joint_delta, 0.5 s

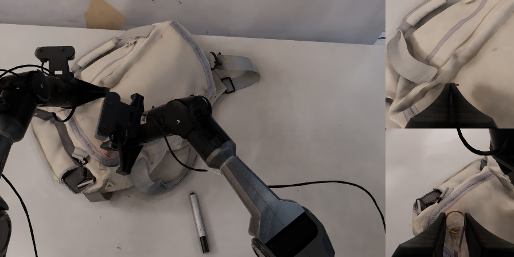R joints 42 139 -135 38 60 -57, 370 191 167, 1 73 -68, 100 -3 -1, 23. L joints 0 111 -88 -17 44 9, 486 268 142, 46 -16 -87, -1 -99 17, 0. Camera 84 -1 895, 41 3 -91, 8 -100 0

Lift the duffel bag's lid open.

R502469550498481506477 L499532645404328613500
